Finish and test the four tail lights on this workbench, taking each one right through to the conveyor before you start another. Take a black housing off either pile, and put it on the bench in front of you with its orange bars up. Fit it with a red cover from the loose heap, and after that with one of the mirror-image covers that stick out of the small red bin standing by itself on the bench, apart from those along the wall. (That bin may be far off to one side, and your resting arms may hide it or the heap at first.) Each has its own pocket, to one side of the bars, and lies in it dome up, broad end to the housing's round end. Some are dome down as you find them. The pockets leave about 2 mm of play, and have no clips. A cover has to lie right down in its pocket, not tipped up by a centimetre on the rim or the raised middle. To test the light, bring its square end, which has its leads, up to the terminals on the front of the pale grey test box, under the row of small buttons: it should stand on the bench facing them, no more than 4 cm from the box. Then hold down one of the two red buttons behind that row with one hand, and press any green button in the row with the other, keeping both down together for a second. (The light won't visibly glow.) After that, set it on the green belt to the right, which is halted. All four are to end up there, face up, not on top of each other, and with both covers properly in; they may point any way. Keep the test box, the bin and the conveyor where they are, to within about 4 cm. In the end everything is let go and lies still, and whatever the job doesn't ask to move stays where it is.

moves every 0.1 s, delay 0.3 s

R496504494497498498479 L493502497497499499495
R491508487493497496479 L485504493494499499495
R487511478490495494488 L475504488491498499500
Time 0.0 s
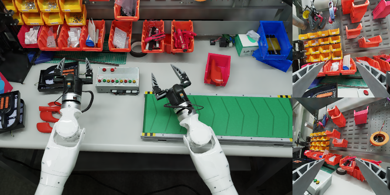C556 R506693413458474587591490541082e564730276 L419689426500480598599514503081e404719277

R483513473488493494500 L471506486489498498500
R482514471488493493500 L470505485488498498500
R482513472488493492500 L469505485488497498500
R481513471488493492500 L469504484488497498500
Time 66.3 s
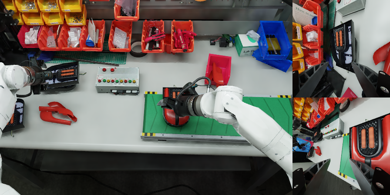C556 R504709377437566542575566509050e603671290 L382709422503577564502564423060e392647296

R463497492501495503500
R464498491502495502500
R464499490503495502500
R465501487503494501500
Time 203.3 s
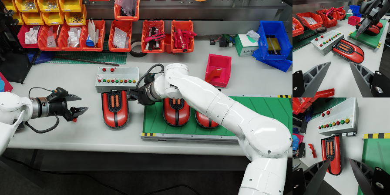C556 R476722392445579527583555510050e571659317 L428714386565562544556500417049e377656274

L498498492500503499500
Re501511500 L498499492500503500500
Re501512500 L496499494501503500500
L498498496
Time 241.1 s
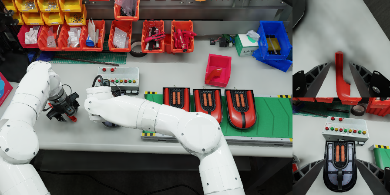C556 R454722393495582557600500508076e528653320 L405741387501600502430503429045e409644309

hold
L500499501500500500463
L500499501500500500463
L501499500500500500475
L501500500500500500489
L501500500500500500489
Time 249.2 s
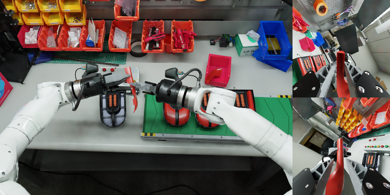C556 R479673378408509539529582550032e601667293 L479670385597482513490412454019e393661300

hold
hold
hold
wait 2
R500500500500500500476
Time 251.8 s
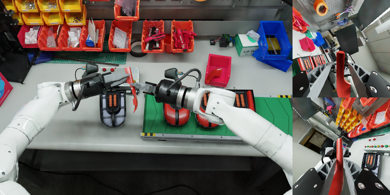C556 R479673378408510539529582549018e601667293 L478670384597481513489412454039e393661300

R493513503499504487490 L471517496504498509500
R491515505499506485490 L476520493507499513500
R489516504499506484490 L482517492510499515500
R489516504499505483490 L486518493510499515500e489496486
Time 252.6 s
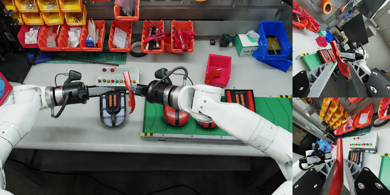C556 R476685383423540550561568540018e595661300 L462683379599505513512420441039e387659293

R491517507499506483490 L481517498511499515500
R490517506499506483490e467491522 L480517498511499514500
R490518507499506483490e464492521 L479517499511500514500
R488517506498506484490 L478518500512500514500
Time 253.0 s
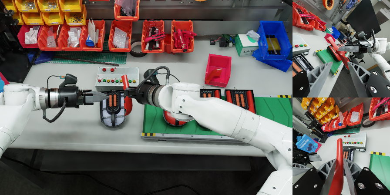C556 R474693386440557556580551532018e586656308 L455690377596525516528434430039e383657288

R490518507499506484490 L477518502512500514500
R491517508499506483490 L475518502512499514500
R492519508498507483490 L475518503512499514500
R490518508499507483490 L475518503512500514500
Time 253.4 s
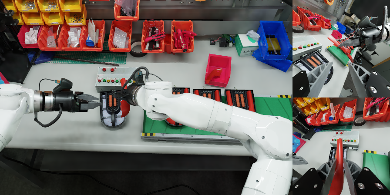C556 R471701389462571560592530523018e570652316 L447698377589541521540454421039e380656282

R491519508499506483490 L474518504512501514500
R491518507499506483490 L474517505512500513500
R495510505500504490490 L484510504507500507500e496507491
R494512504499503491490 L488509502506500506500e496508492
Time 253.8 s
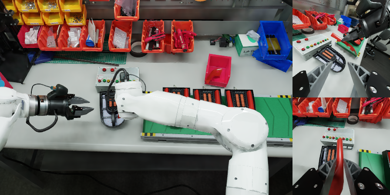C556 R468709392486578561599507513018e551649320 L436706378579554530548477415039e378656277

R498516506499505489490 L486510504507500507500
R494517503499504489490 L485511503507500507500
R496510501499502494490e475498495 L492506501504500504500
R498508501e487497496 L497502500
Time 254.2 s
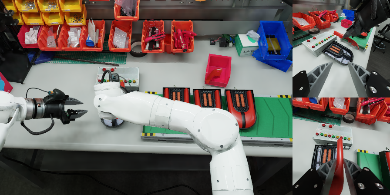C556 R466714395504579561599490507018e536649320 L429711379571560536549494413039e376658273

R502506504501501498490
R501508502
R499509500
R500508501500501499490
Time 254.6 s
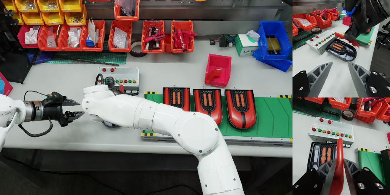C556 R465719395512579560598483504018e526650319 L426713380569561539549500413039e376659271

R500508501
R500508500500500498490
R500506500
R499503500
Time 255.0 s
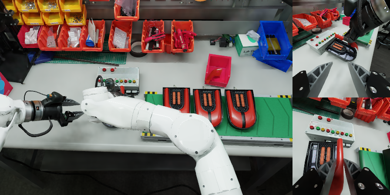C556 R465722396513579560598481503018e524652319 L426713380569561539549500413039e376659272

hold
hold
hold
hold
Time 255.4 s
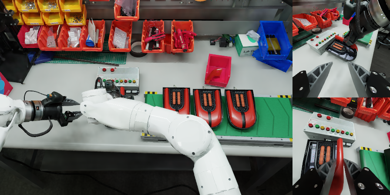C556 R465724396515579560598480503018e523653318 L426713380569561539549500413039e376659272

R499504500499500499490
R499507500498500498490
R498507500
R499507500
R500507499
R500508500
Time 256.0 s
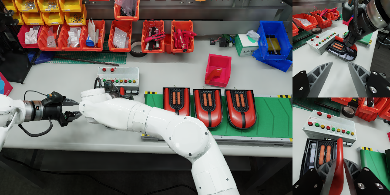C556 R464725396516579559598478503018e521654318 L426713380568562539549500413039e376659272

R500505500
R500502499
hold
hold
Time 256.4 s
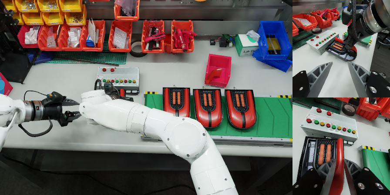C556 R464728396516580558598478503018e520655318 L426713380568562539549500413039e376659272

hold
R500500500500500499528
R501500500500500499528
R500500500500500500520
hold
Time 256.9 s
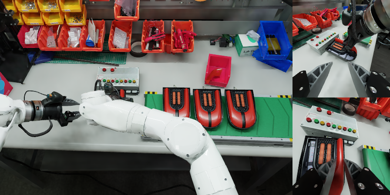C556 R464728396516580558597478503022e520656318 L426713380568562539549500413039e376659272

hold
hold
hold
R499492499
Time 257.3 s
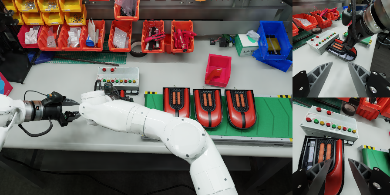C556 R464728396516580558597478503045e520655318 L426713380568562539549500413039e376659272

R499483497
R503473498500501500500
R508468500500502501500
R518472507500503501500
R525478512500504501500
R530484515500505502500
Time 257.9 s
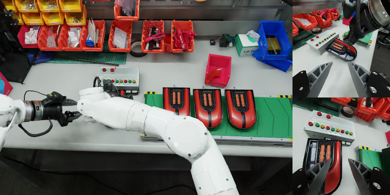C556 R465722395517580558597478503045e521652318 L426713380568562539549500413039e376659272

R531486515500506502500
R532489515499506502500
R532489515499505502500
R533490515500506502500
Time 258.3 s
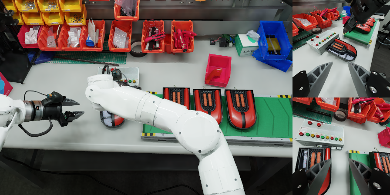C556 R475714399519580556598479497045e527648319 L426713380568562539549500413039e376659272

R533491514500506502500
R533493512499505502500
R535493512499506502500
R535494511500506502500
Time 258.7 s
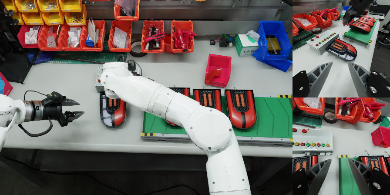C556 R487710405521582554598482490045e534647320 L426713380568562539549500413039e376659272

R535495511500506502500
R536496510499505501500
R536497509499505501500
R536497508500506502500
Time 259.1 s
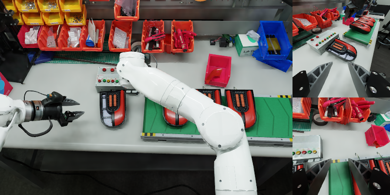C556 R501708410523583551597484483045e541646320 L426713380568562539549500413039e376659272

R537498507500506502500
R536500505499506502500
R536501505499506502500
R536502504499506502500
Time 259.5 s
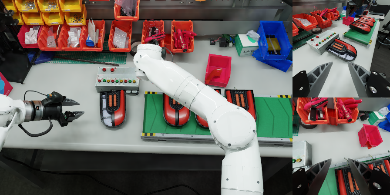C556 R515707413525584549596486476045e548646320 L426713380568562539549500413039e376659272

R538503503499506502500
R537505502499505502500
R537507501500505502500
R536508500500505502500
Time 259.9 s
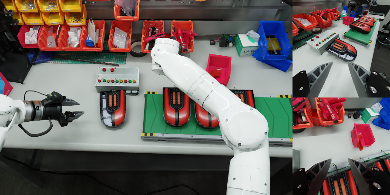C556 R529707415526585546594488468045e555647319 L426713380568562539549500413039e376659272

R535509499499505502500
R522506500499504501500
R519506500499503501500
R519506500500503501500
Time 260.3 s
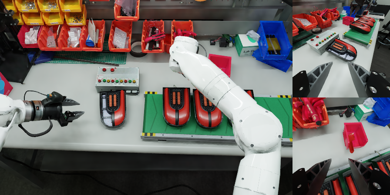C556 R543710416527586544592491462045e562648318 L426713380568562539549500413039e376659272

R522507500500503501500
R515506500
R510507501499501500500
R507508502
